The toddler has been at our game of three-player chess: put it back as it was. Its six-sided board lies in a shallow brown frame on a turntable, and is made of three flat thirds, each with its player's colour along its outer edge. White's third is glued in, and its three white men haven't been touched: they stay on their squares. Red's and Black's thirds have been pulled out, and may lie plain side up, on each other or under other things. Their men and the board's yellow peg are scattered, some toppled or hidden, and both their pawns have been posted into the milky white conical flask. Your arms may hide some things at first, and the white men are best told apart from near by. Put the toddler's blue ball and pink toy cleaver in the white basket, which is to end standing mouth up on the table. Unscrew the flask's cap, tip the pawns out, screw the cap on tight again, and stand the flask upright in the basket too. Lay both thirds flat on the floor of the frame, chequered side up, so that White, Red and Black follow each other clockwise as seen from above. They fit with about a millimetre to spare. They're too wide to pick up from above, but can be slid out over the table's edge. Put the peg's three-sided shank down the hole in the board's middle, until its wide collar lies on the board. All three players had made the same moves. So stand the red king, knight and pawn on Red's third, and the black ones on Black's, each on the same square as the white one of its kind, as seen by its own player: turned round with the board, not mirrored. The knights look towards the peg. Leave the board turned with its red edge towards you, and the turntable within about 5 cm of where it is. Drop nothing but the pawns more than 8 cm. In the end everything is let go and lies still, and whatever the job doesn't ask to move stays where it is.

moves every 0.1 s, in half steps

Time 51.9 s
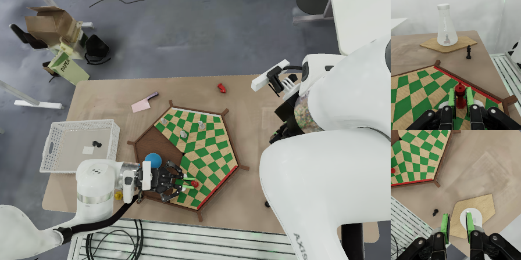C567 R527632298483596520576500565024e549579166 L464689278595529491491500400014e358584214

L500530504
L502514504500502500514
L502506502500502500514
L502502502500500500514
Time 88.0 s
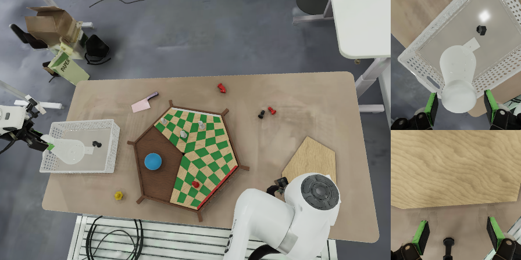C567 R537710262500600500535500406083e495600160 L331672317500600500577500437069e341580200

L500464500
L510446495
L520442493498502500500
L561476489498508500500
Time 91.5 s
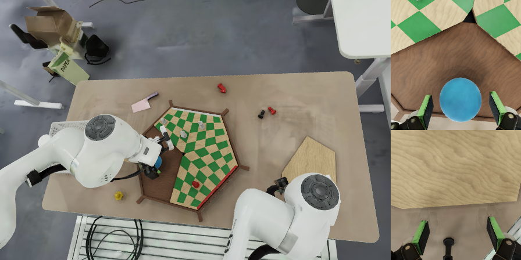C567 R537710262500600500535500406083e495600160 L425698299500600500543500410080e358583214

L500506500500500500460
L500502502500500498460
L500502500502500498460
L500500500500500498460
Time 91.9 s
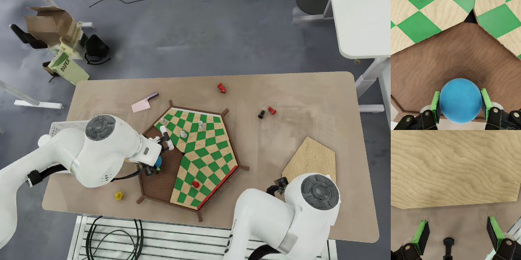C567 R537710262500600500535500406083e495600160 L425698299500600500543500410057e358583214

L500500498500500500460
L500500498500500500460
L500500498500500500460
L500482498
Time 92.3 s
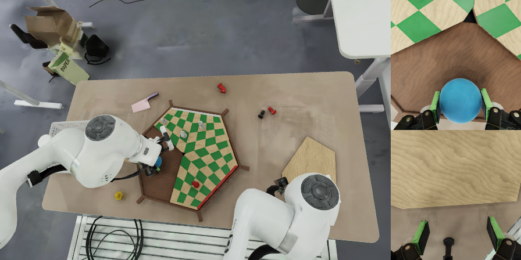C567 R537710262500600500535500406083e495600160 L425698299500600500543500410057e358583214

L500464498
L482438505500492500490
L466428510500486500490
L421446522500470502490
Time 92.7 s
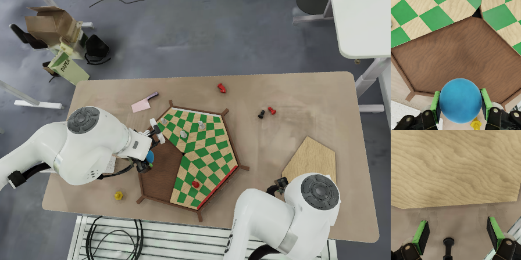C567 R537710262500600500535500406083e495600160 L420686301500600500550500414057e355582209

L393464528500456502490
L373486529500450502490
L375492523502450500490
L378500509500450500490
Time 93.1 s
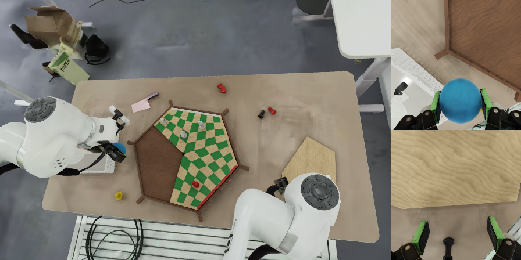C567 R537710262500600500535500406083e495600160 L394683307499600500578501438057e349580203

L374504505502448500490
L376514497502448500490
L377520493502448498490
L387538484500450498490
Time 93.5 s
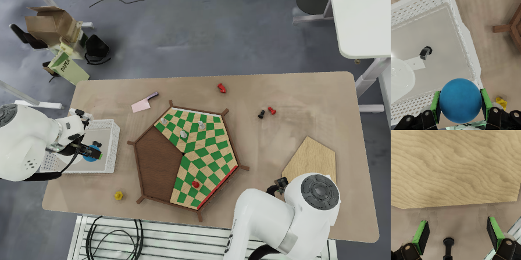C567 R537710262500600500535500406083e495600160 L371686306499600500595501468057e345579197

L397548484500454498490
L439550485502470500490
L472540494502486500490
L496518498
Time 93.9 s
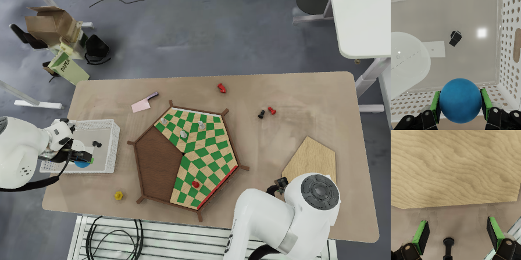C567 R537710262500600500535500406083e495600160 L356695303500600500600500491057e343579196

L498506502
hold
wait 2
L498512502
L498524502
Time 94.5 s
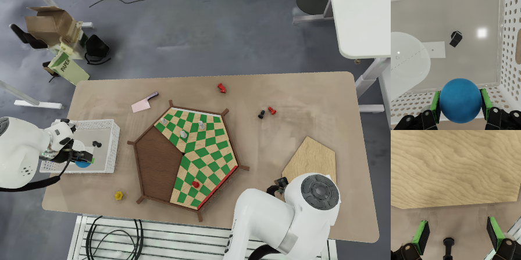C567 R537710262500600500535500406083e495600160 L356697303500600500600500492057e343579197

L498544502
L500554500
L500544500
L500530502
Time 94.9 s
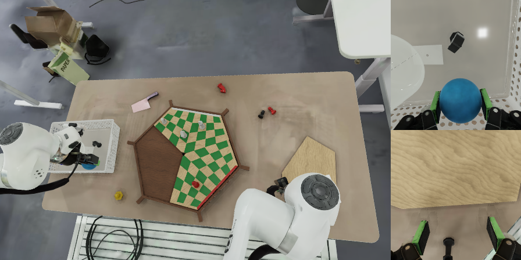C567 R537710262500600500535500406083e495600160 L356706303500600500600500492057e344580202

L500510502500500500514
L500506500500500500510
L500502500500500500510
L500500500500500500505
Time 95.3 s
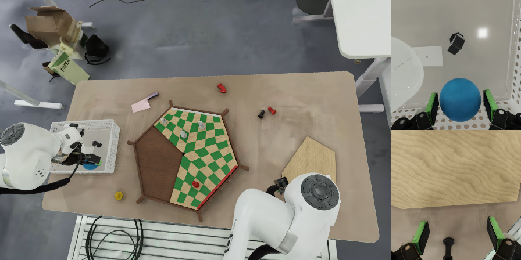C567 R537710262500600500535500406083e495600160 L356707304500600500600500492067e344580203

hold
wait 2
R498510502500498500500 L500490500
R496522504500496498500 L500478500
R496526504 L500456500
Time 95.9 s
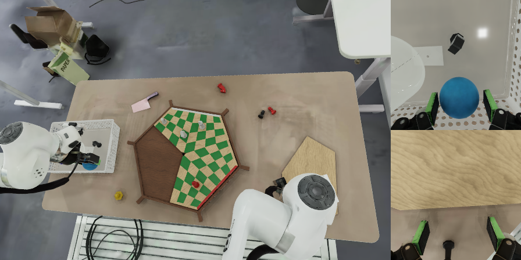C567 R537713263501600500537500407083e495599161 L356704304500600500600500492067e344580202

R500518504 L500442498
R504506504 L500438498
R506502504 L500442498
R506502504 L500456498
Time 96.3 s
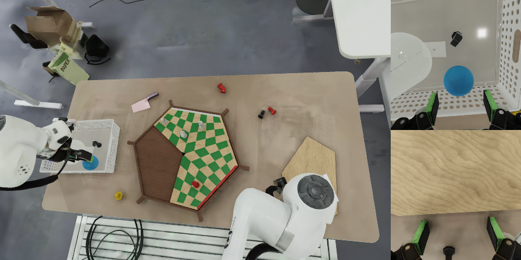C567 R537714263501600500537500407083e495599163 L356693304500600500600500492067e343579196

R504500504 L500468498
R504500502 L500486498
R504500502 L500494500
R516500505500496502500
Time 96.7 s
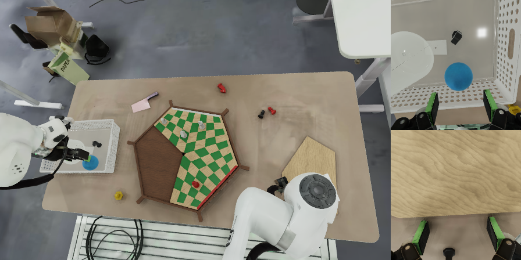C567 R538714263501600500537500407083e496598165 L356690304500600500600500492067e343579194

R531500508500494502500
R551500511500488502500
R559500511498482500500
R563500513500480500500
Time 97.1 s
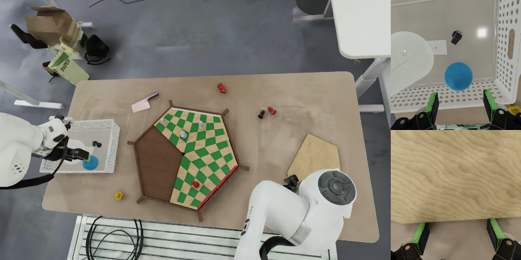C567 R548714265500600500545500411083e498596171 L356690304500600500600500492067e343579194

R561500515500480500500
R500500500500500500500
R500500500500500500500
R474492497500490496500
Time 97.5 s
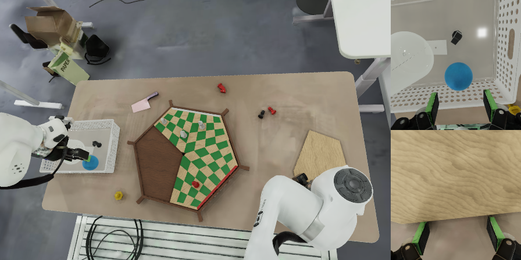C567 R553714266500600501549500413083e500594174 L356690304500600500600500492067e343579194

R454496495500494496500
R462498494e484512469
R498502496
R510502501
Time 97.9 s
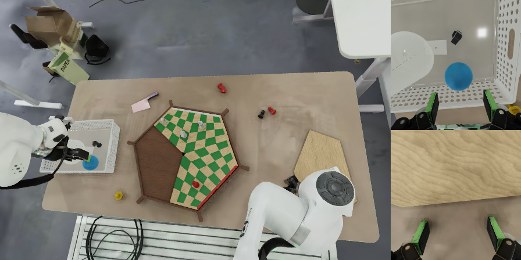C567 R548714265502600501551499414083e498596169 L356690304500600500600500492067e343579194

R500498504
hold
hold
hold
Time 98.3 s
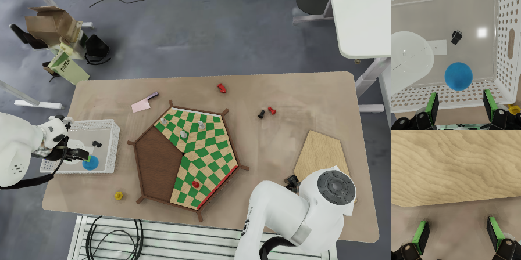C567 R548714265502600501551500414083e498596170 L356689304500600500600500492067e343579194

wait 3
R510500499498496502500
R522502499498492504500
R530502504498494504500
R531500512
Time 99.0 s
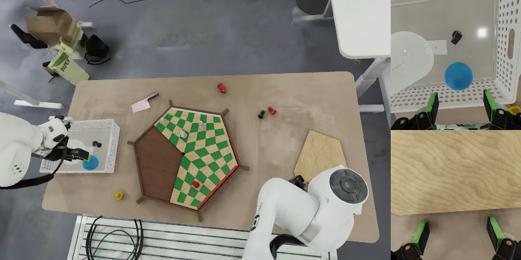C567 R553714265500600500554500416083e501594174 L356689304500600500600500492067e343579194

R529500516500494500500
R531502516500490500500
R539504518500488500500
R547504517500486500500
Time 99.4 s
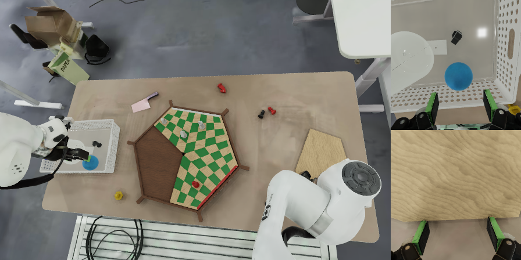C567 R558713268500600499559499419083e504592178 L356689304500600500600500492067e343579194

R500500500500500500500
R500500500500500500500
R494504498
R502506500
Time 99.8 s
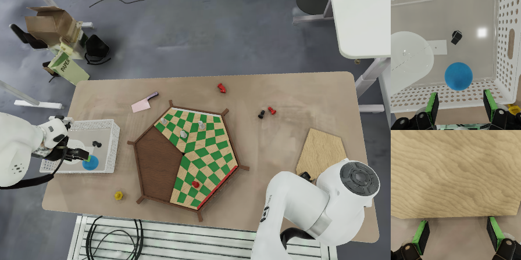C567 R558713267501600499560499420083e503592177 L356689304500600500600500492067e343579194

R496502500e500500500
hold
hold
hold
R494486502500502500500
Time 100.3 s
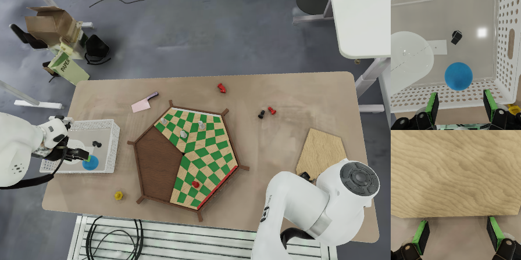C567 R557713267500600499560499420083e504592177 L356689304500600500600500492067e343579194

R490474503500504500500
R478472531500522500500
R471484556502538500500
R464502578500548500500
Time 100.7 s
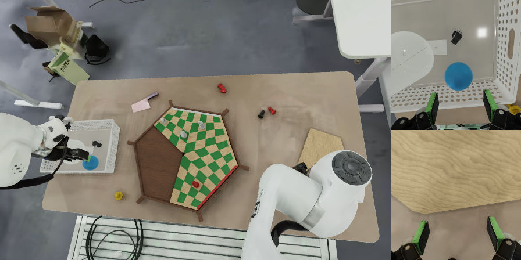C567 R553708275501600500543500410083e501594179 L356689304500600500600500492067e343579194

R462512578500552502500
R467514564500540500500
R476512545500528500500e506502536
R491508521500514500500e509496518
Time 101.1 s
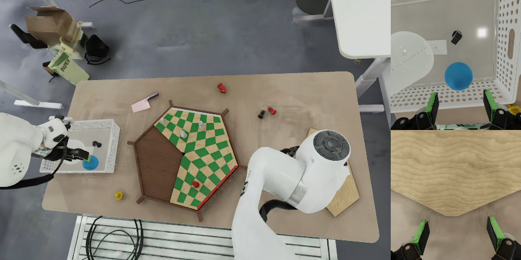C567 R547711286501600500518500402083e501595188 L356689304500600500600500492067e343579194

R496504508
hold
hold
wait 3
R500508500
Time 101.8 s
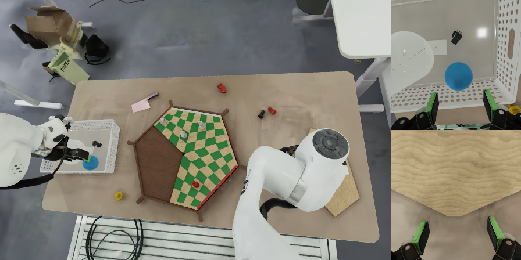C567 R547711286500600500517500401083e502594189 L356689304500600500600500492067e343579194

R502516500
R502518502
R500514502
R504506502
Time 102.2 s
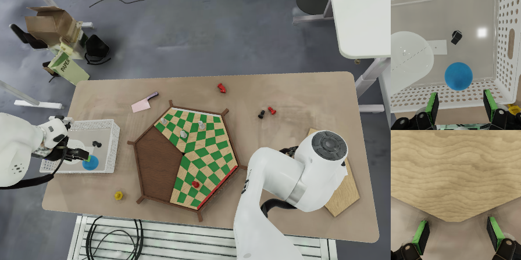C567 R547714286500600500517500401083e503594190 L356689304500600500600500492067e343579194

R510502499
R510500499
R504500500
R500500502
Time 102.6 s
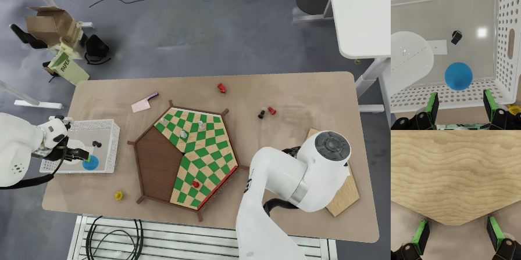C567 R549714286500600500517500401083e503594190 L356689304500600500600500492067e343579194

R502500502
R510500497500496500500
R520500491500494500500
R527500482500490500500
R529500478500486500500
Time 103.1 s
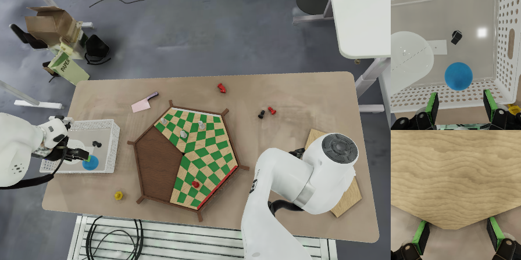C567 R553714284500600500523500403083e504593190 L356689304500600500600500492067e343579194

R529500478500486500500
R531500478500486500500
R531500478500486500500
R531500478500486500500
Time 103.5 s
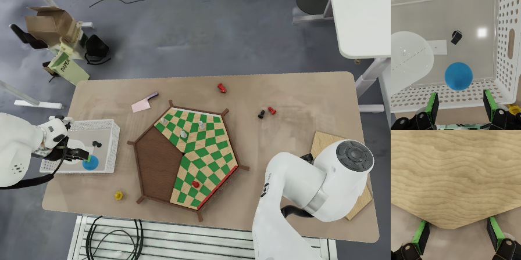C567 R559714280501600500533500406083e506592189 L356689304500600500600500492067e343579194

R531500478500486500500
R533498480500486500500
R533500480500486502500
R531500482500486502500e524486497
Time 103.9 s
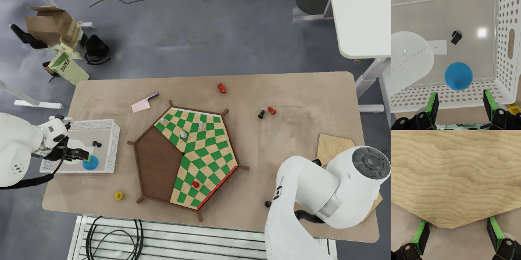C567 R565714276500600500543500410083e509590189 L356689304500600500600500492067e343579194

R533500482500486500500
R535500482502486498500
R529498484502486500500
R525498487500488500500
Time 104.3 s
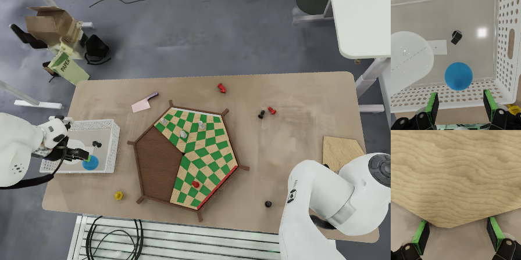C567 R571714272500600501551500414083e512588188 L356689304500600500600500492067e343579194

R516500493
R506500498
hold
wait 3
R508500498500498500500
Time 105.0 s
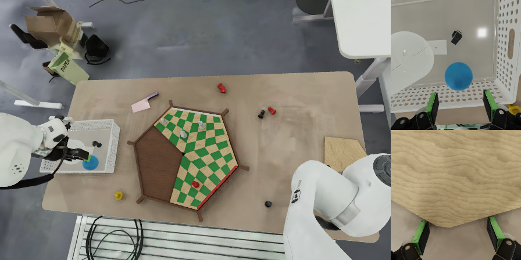C567 R573713272500600500554500416083e513588189 L356689304500600500600500492067e343579194

R512500493500496500500
R516500491500494500500
R514500491500494500500
R508500494
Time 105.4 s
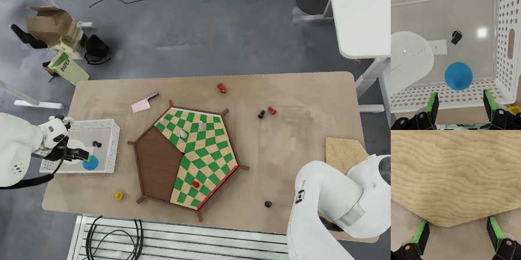C567 R575713271500600500557500418083e513588189 L356689304500600500600500492067e343579194

R504500494
R500498494
R500494494
R496468494
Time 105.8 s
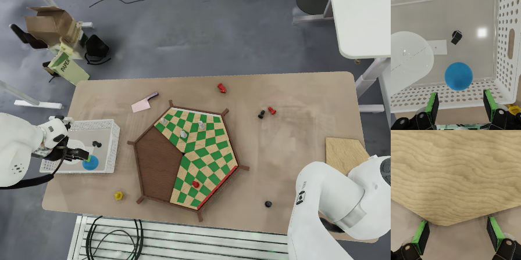C567 R575713270500600500557500418083e513588188 L356689304500600500600500492067e343579194

R494442494
R502420492503494516500
R513416487504490530500
R539432482511486551500
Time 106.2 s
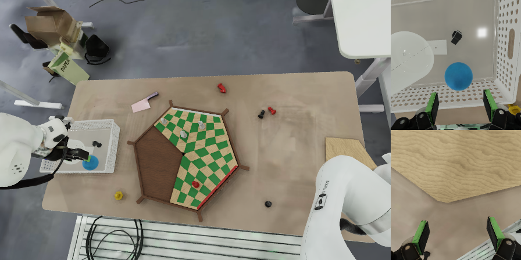C567 R576697268487599503560510421083e514587183 L356689304500600500600500492067e343579194

R547448481515482561500
R549470479523484563460
R549474481527484561460e659470513
R545482482531486558460e657486507
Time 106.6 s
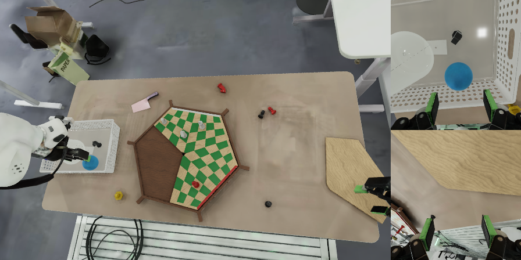C567 R585691264449585513557545431070e538580186 L356689304500600500600500492067e343579194

R549488481535490558467
R557496479541496554476
R557498479545498550486
R561508479549504545495
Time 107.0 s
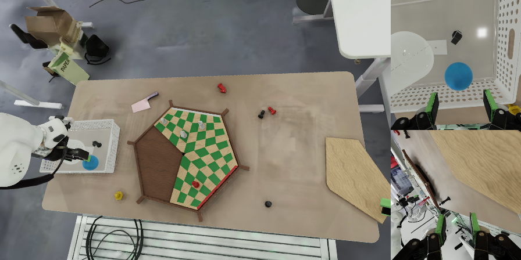C567 R596690259420552530535581452036e571583187 L356689304500600500600500492067e343579194

R565516478550510543500
R571534474554518537500
R575546472556524531500
R563568479543522520500
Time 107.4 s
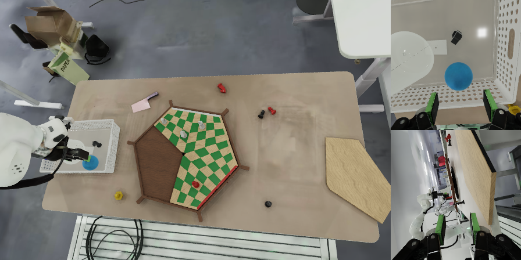C567 R611699253418510556504599489036e602599180 L356689304500600500600500492067e343579194

R551582481533520512500e593590483
R526564495516510503500e554560501
R512542501506504502500
R504512504
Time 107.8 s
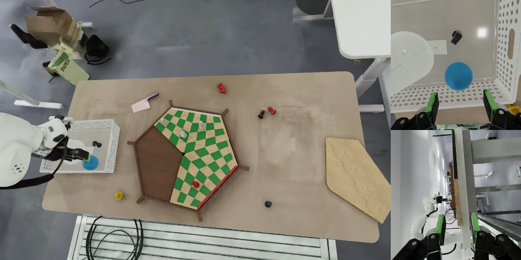C567 R616711251422500562500600500036e613611178 L356689304500600500600500492067e343579194

R504504500
hold
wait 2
R490500507
R479500515502502500500
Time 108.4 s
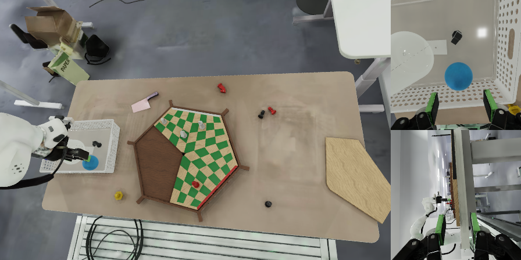C567 R616711252422500562500600500036e613611178 L356689304500600500600500492067e343579194

R465498526502504500500
R460500530500506498500
R465498526498506498500
R471498522498506500500
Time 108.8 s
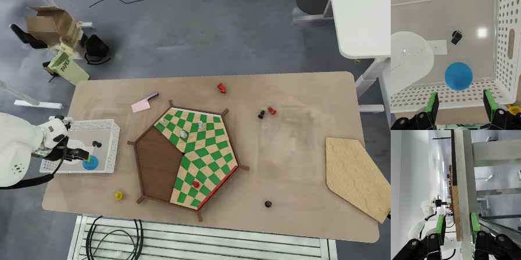C567 R608711257424500564500600500036e611608180 L356689304500600500600500492067e343579194

R485498513500504500464
R494502506500502500464
R500500504500500498467
R500500502500500500477
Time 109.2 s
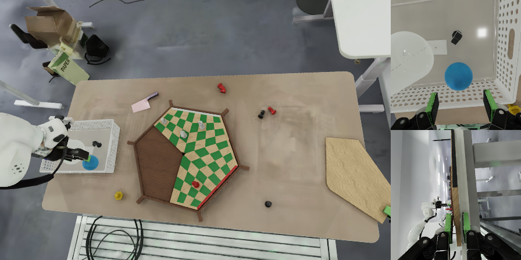C567 R607711258424500565500600500011e610607180 L356689304500600500600500492067e343579194

R500500502500500500486
R500500502500502500492
R500500502500502500492
R500500502500502500493
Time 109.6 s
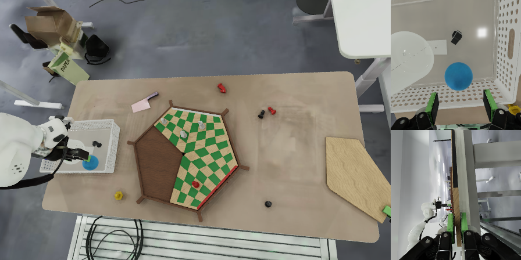C567 R607711258424499565500600500008e610607180 L356689304500600500600500492067e343579194

hold
hold
R500482500
R500466500
R496432500498498500493
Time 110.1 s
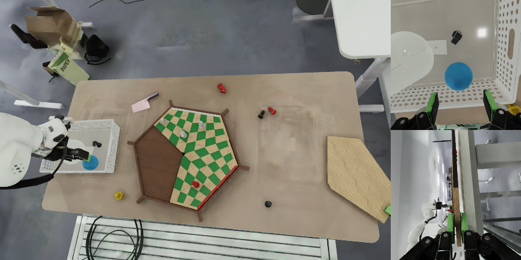C567 R607707258425500566500600500008e606604180 L356689304500600500600500492067e343579194

R490410503498496500492
R476394507490488493492
R465390512481480489493
R451390517473472483493
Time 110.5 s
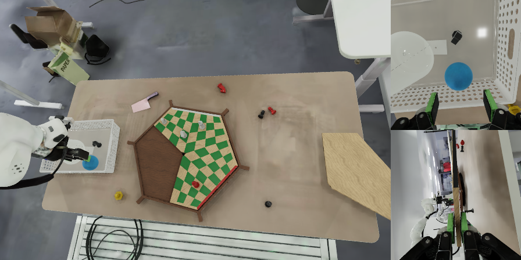C567 R602686260419512557508599490008e589590182 L356689304500600500600500492067e343579194

R445396517473470481493
R439406517473468477493
R437406519475468477493
R429412524475466473493
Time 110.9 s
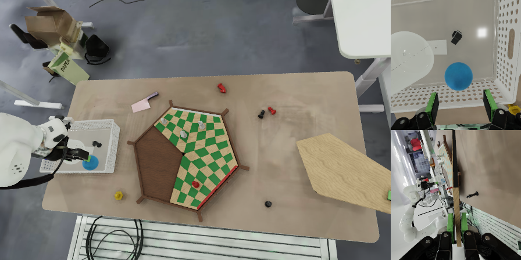C567 R589666265412536532529593476008e566581186 L356689304500600500600500492067e343579194

R427416522475466473493
R423422522474466469493
R421424524476466467493
R417430525480464463493
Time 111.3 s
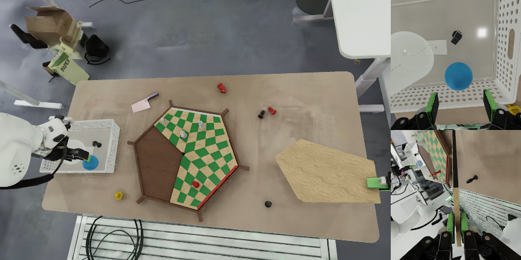C567 R572651270420560503557577472008e549580187 L356689304500600500600500492067e343579194

R413434525482462463493
R411440523484462461493e474500497
R411442523484460459493e486500499
R407448521490460455493
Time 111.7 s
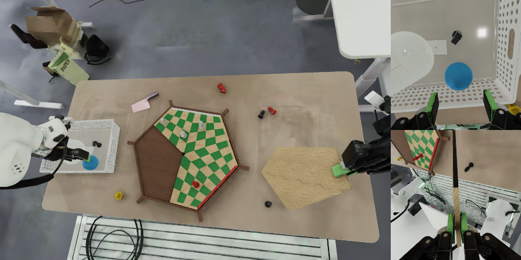C567 R552639275445580476583553486008e541580187 L356689304500600500600500492067e343579194

R407452521491460454493
R403460517495460452493
R401464517499460450493
R403472513505460450493
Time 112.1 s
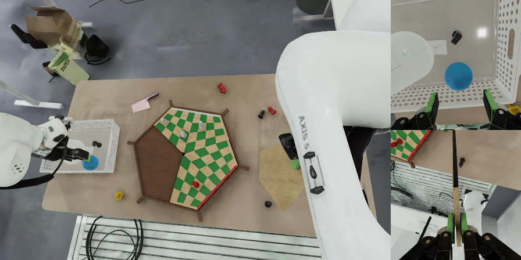C567 R530632279486592464597520514008e538580189 L356689304500600500600500492067e343579194

R400476511507458452493
R402486507511460453492e513504523
R404490507514462457493
R422498504516468463493
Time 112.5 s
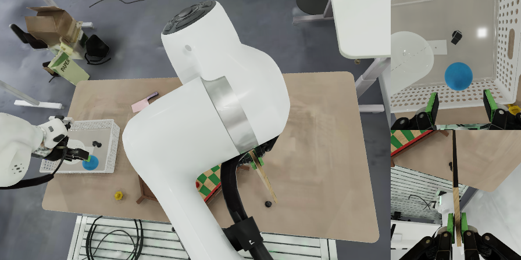C567 R509629280526593475589486542008e538581193 L356689304500600500600500492067e343579194

R432498504516472469493
R434502500518472469493
R420508498522468467493
R409516491528464464493
